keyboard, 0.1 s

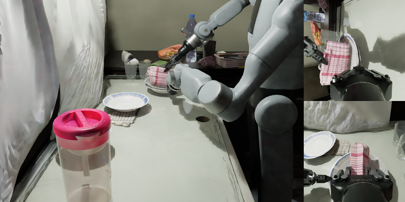R 66 443 1516, -70 70 -16, -8 14 99, 38. L 80 513 1412, -15 50 85, 8 87 -49, 3. Camera 553, 0 38 93, 100 0 0

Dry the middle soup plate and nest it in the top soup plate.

R> f1 w1 x5 L> r1 x3
